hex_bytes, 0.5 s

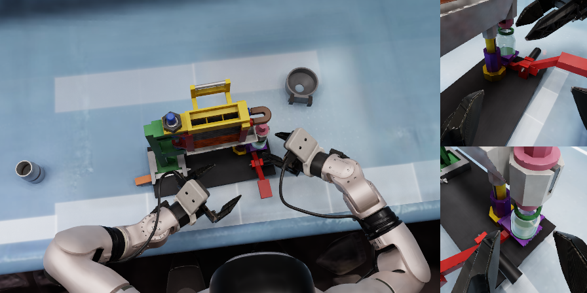R 114 879 255, -72 50 49, 56 -2 83, 46. L 6 886 174, 74 32 58, 64 -9 -77, 81. Camera 952, 0 96 28, 100 0 0

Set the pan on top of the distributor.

7F6A7A6B94C7728A834F3800800800800800800044
